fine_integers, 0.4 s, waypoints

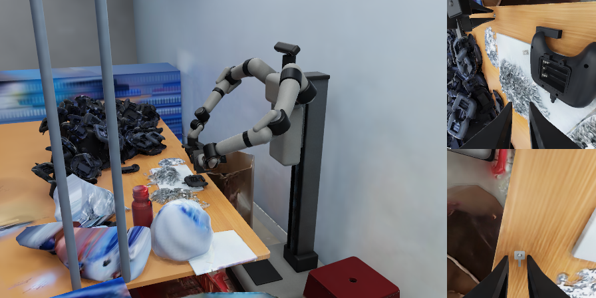R 356 -293 14, 0 0 -100, 97 25 0, 17. L 425 2 110, 1 -83 -56, 1 56 -83, 15. Camera 933 1689 832, -33 -88 -34, -94 35 0
35588,-29335,1360,-19257,-24784,4,1688,42506,232,10972,66,27633,-14716,1531

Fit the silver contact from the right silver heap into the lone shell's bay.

35588,-29335,1160,-19288,-24809,-42,1681,42542,203,10936,-16,27661,-14765,1648
